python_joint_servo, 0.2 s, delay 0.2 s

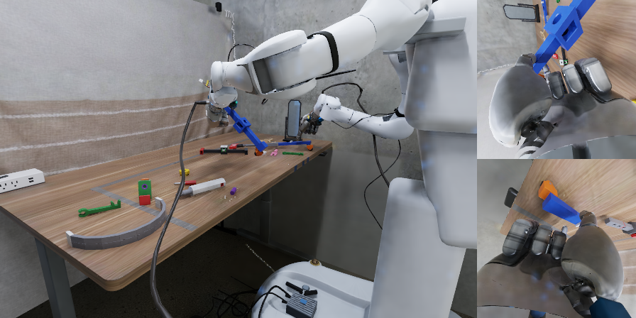R joints -71 -16 -4 -127 -91 -73 53, 425 -424 60, 26 5 -97, -19 98 0, 42, tips -52 -137 235, -49 -187 235, -20 -142 134, 1 -143 131, 21 -149 123. L joints 15 61 50 -112 -71 32 0, 564 31 237, -20 -96 -21, 69 1 -72, 17, tips -62 152 217, -63 179 218, -32 149 122, -11 151 120, 9 157 112. Camera -16 916 329, 50 -82 -27, -85 -52 0
right.servo_j([-1.237, -0.281, -0.070, -2.215, -1.590, -1.273, 0.924])
right.gripper.move(0.042)
right.move_thumb(-0.052, -0.137, 0.235)
right.move_index(-0.049, -0.187, 0.235)
right.move_middle(-0.020, -0.142, 0.134)
right.move_ring(0.001, -0.143, 0.131)
right.move_little(0.021, -0.149, 0.123)
left.servo_j([0.269, 1.073, 0.865, -1.956, -1.239, 0.563, 0.002])
left.gripper.move(0.017)
left.move_thumb(-0.062, 0.152, 0.217)
left.move_index(-0.063, 0.179, 0.218)
left.move_middle(-0.032, 0.149, 0.122)
left.move_ring(-0.011, 0.151, 0.120)
left.move_little(0.009, 0.157, 0.112)

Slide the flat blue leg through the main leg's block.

right.servo_j([-1.243, -0.159, -0.018, -2.182, -1.578, -1.164, 0.835])
right.gripper.move(0.045)
left.gripper.move(0.000)
